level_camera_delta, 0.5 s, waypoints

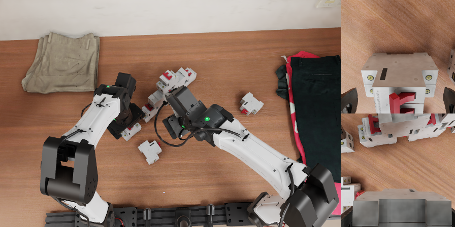R 18 745 271, -27 88 39, 83 0 56, 76. L -161 840 275, 0 100 -2, 73 1 68, 80. Camera 904, -1 93 36, 100 1 0

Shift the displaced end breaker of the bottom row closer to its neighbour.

R490500501500500499489 L491438500522500499501
